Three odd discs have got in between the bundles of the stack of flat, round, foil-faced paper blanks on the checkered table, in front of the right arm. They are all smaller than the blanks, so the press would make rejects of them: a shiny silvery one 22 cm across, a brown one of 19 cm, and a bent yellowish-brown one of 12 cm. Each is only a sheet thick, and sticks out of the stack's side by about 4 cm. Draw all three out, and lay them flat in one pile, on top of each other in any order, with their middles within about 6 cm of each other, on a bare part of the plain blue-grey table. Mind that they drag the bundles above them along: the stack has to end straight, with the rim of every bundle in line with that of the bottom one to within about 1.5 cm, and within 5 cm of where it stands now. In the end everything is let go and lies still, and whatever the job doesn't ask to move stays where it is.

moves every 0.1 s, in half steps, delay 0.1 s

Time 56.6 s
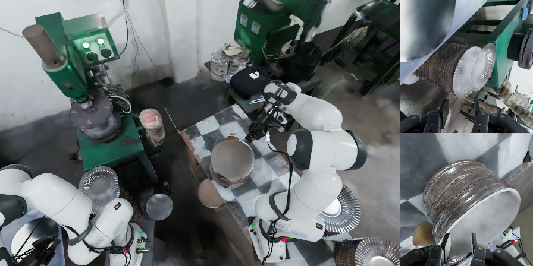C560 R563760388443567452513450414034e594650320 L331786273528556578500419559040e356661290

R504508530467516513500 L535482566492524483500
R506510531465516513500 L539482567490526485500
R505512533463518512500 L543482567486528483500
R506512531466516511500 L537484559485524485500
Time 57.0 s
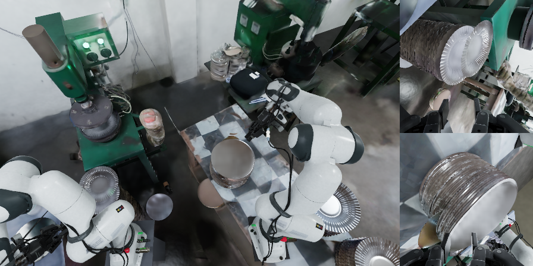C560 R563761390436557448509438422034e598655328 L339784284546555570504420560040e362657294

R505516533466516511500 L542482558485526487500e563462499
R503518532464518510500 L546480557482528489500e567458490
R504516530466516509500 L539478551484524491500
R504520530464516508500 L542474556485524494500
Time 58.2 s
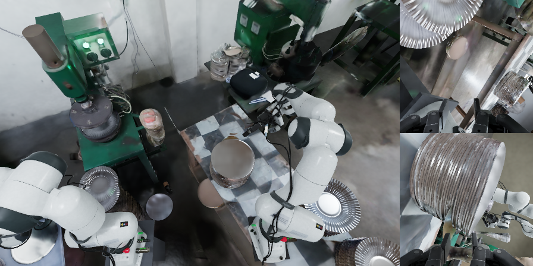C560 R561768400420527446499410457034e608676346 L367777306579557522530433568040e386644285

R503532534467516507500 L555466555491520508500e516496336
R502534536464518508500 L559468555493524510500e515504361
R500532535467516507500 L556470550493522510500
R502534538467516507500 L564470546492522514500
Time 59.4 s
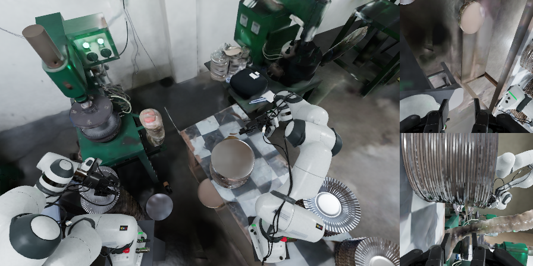C560 R558777411410507457497401489034e613694354 L402768321570570482568444548040e392645247

R508506502495502503500 L573480521500512521500
R506508502 L561482520501508519500
R504506501 L567480521503506518500
L574478524504504516500
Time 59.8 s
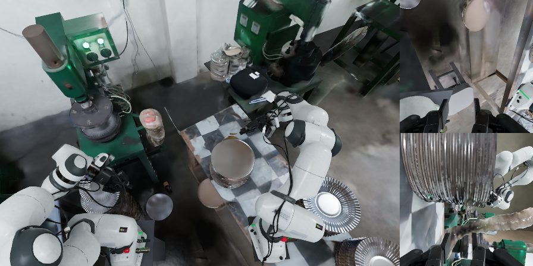C560 R559778411410505457498400491034e614695354 L412767322561576476578450539040e393647242

L586476525506506516500
L574478524503502511500
L579478521505502512500
L585478523505500512500
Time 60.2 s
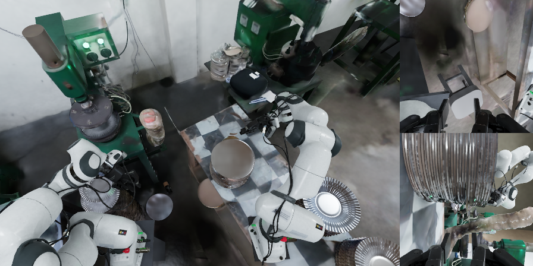C560 R559778411410505458499400491034e614696355 L422766324552582475585456530040e391650237

L598476522506502514500e500504492
R497498497 L582478518505500512500e503500497
L583478516505500510500
L587480517505498510500
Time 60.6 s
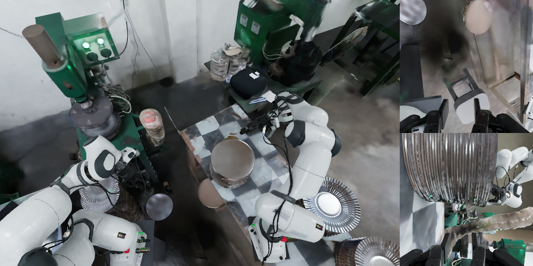C560 R559778412410505458499400491034e614696355 L433765326544587476590461522040e390650236

L599480518507500510500
L583480514504498507500
L588480511506498508500
L592480514506498508500
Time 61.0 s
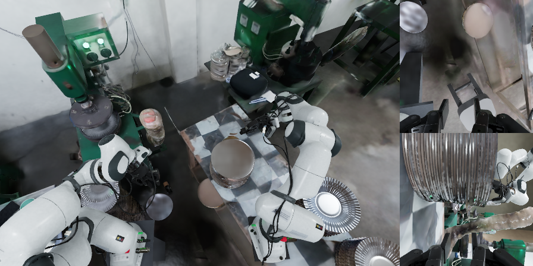C560 R559778411410505457499400491034e614696355 L444764327537591479593466515040e389650237

L601478517506498508500
L590480513502498507500
L583482514500498506500
L575486515498496506500e540470547
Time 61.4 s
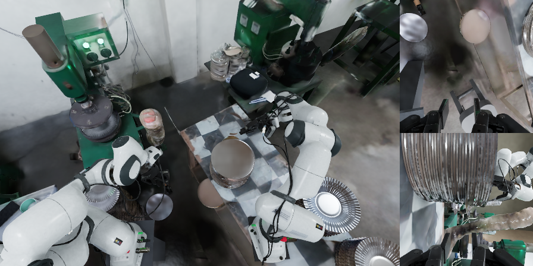C560 R559778412410505457499400491034e614696355 L455762328532594485595469509040e388650239

L572490517496496505500e546468551
L566494515494496505500
L563498514493494504500
L559498513491494504500
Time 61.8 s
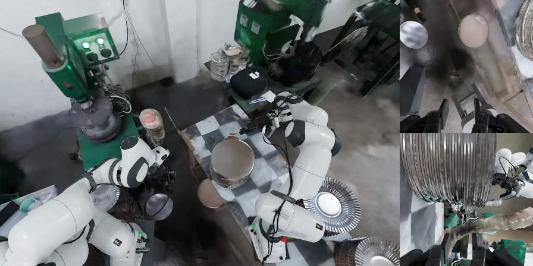C560 R559778411410505457499400491034e614695355 L461761329528595489596472506040e389649239

L555498510491494502500
R501504502 L555498510491494502500
R501504502 L554498509491492502500
R501502502 L554498507489492501500
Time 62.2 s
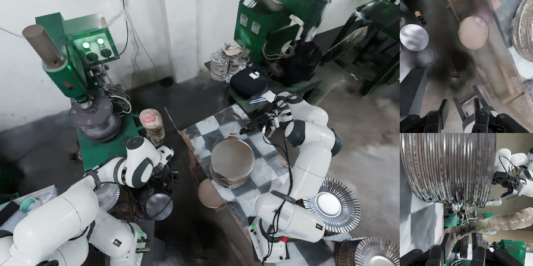C560 R559778411410505457499400491034e614695355 L464761329526596490596474504040e391648242

L550498508489492501500
L544500506488492499500
L540500507488492499500
L536500506488492499500
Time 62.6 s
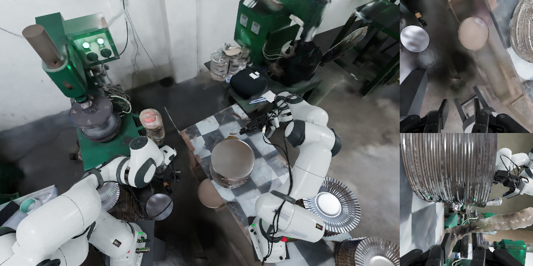C560 R559778411410505457498400491034e614695355 L466760330525596490597475503040e392647243

L536500506488492499500
L536500504488492499500
L530504504490494499500
L518508501491496502500
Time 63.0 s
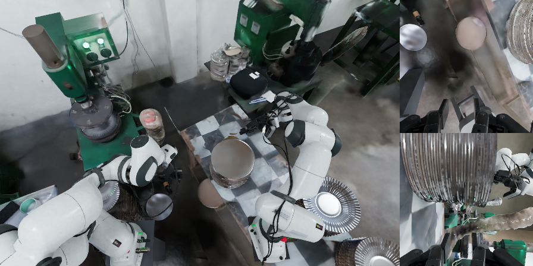C560 R559778411410505457498400491034e614695355 L469759330527596490596474506040e393646245

L509512498493498502500
L501512496493498502500
L497506495
L495502496
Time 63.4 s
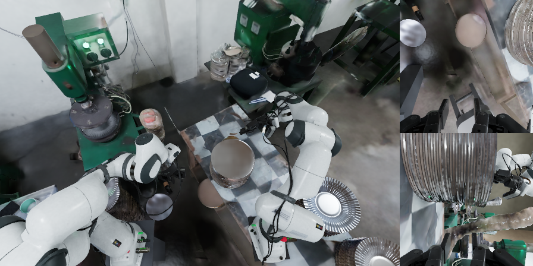C560 R559778411410505457498400491034e614695354 L471761331526596486596475508040e396644249

L495496496
L495494496
L495494496
L495494496
L495494496
L494494498
L496494499
L496494499
L496496499
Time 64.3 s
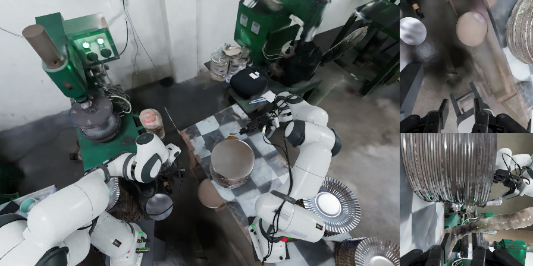C560 R559778411410505457498400491034e614695354 L471761330526595486596475508040e396644249

L494498498
L494500500
L494504500
L494506498
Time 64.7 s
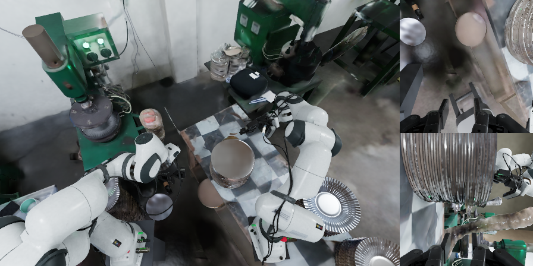C560 R559778411410505457498400491034e614695354 L471760330527595486596474508040e396644248

L496506499
L498504499
hold
hold
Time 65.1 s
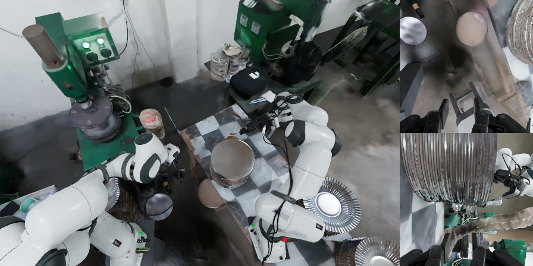C560 R559778411410505457498400491034e614695354 L471760330526595486596475509040e396644248

hold
L530500504507504504525
L558502508510506507525
L587502510514508510523
L585502508510508509510
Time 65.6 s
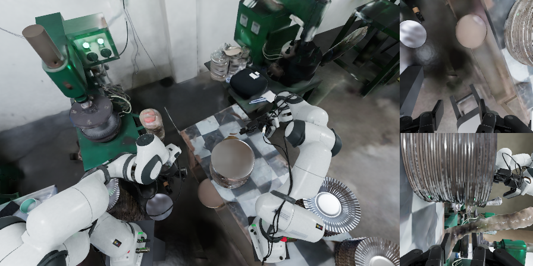C560 R559778411410505457498400491034e614695354 L473760330525596489597475507060e396644248

L595506511507508510500
L602512515507510512500
L613516520508510515500
L597518518504510514500
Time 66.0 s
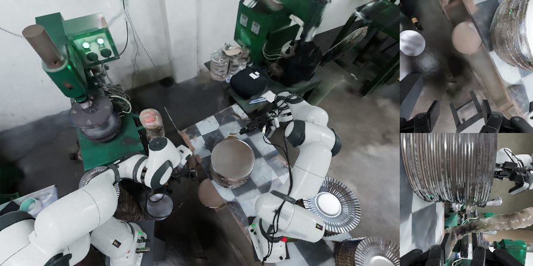C560 R559778411410505457498400491034e614695354 L484758331522597495598478503064e400643250

L603520517504510514500
L607522520504510514500
L616520523506510514500
L601520519503508511500
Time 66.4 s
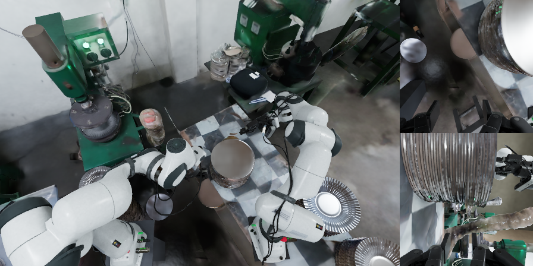C560 R559778411410505457498400491034e614695354 L495758332516599500599484498064e407641257

L604522522504508509500
L605524526504510509500
L614524531505510512500
L600524527504508509500
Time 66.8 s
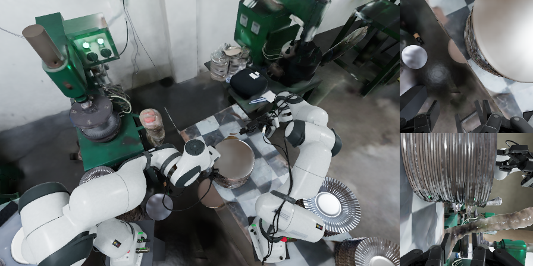C560 R559778411410505457498400491034e614695354 L507758334512599504599488494064e414640266

L606526529502508509500
L608528531502508509500
L615528535501508511500
L599528526499508510500
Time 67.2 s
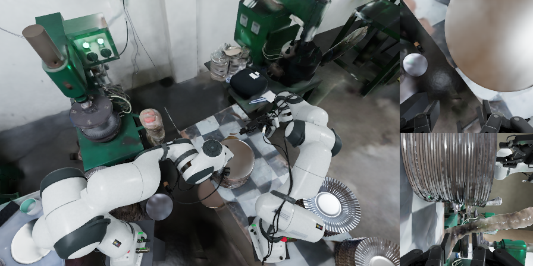C560 R559778411410505457498400491034e614695354 L518758337508599508599493491064e421641275

L598530528497508510500
L597534532497508510500
L591532532497506510500
L588532527497506510500
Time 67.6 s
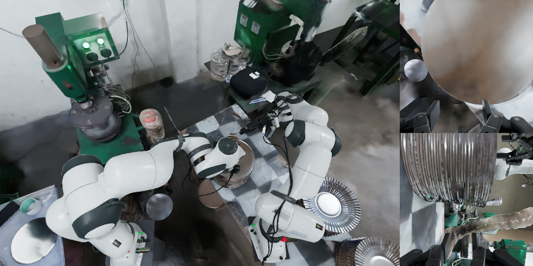C560 R559778411410505457498400491034e614695354 L528759342505599510599497487064e428644286

L573536521497504510500
L560540515498504508500
R487500482510498501500 L545546511496502505500
R471500463520498502500 L533550509
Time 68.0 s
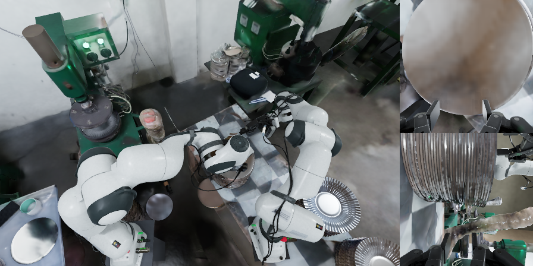C560 R559778411410505457499400490034e614695354 L536760344503599510599499486064e433647293

R459500447523498500500 L525556507
R453500439522500496500 L523558507
R460500443516500494500 L526552505
R467498447510500493500 L528556504
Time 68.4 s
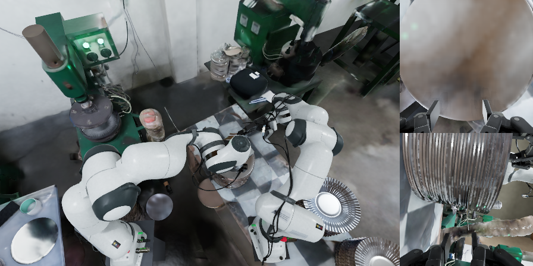C560 R554778407410507458502402480034e613691353 L536764345501600509599500486064e435648295

R472500452504500493500 L528558504
R476502460502500494500 L526558503
R480504467 L523556500
R483506474 L520552497
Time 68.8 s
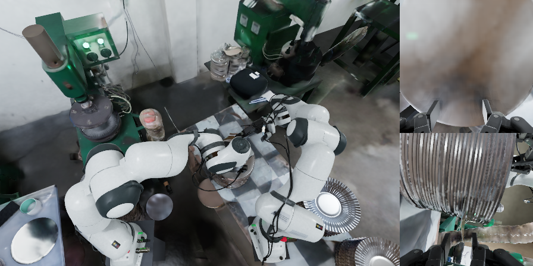C560 R551777402410509457501402478034e611685351 L536767345501600509599500486064e436649297

R485506481 L516550494
R486504483 L513548491
R487504486 L512548489
R487502486 L511546491
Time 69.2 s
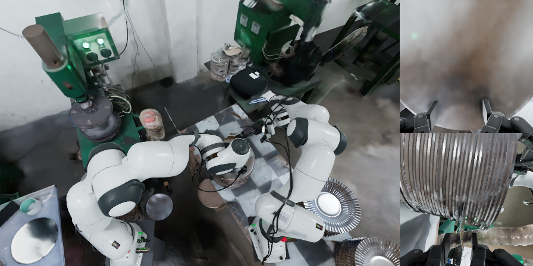C560 R550777400410509457501402478034e611684350 L536770345501600508599500486064e437650298

R489502488 L512542493
R490502491 L512542493
R490504491 L512542493
R490504491 L512542493
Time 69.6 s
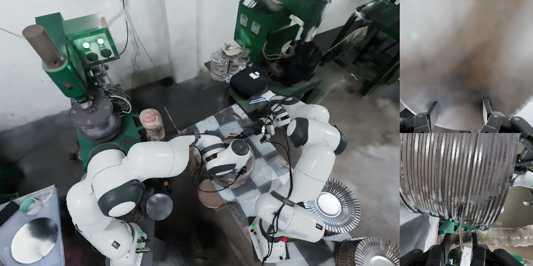C560 R550777399410509457501402478034e611683350 L536770344501600509599500486065e437650298

R492502491 L512540493
R493500494 L512540493
L512540493
L512540493
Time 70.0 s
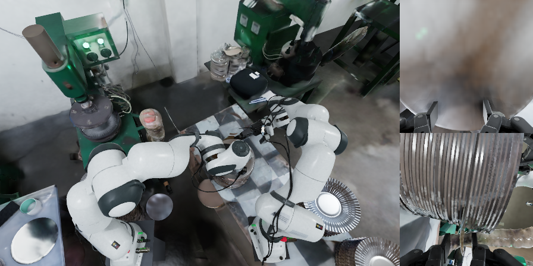C560 R548778398410511457499403477034e610682349 L536770344500600510599501486065e437650298

L512540493
R503502503 L512540493
R503502503 L512540493
R501502502 L512540493
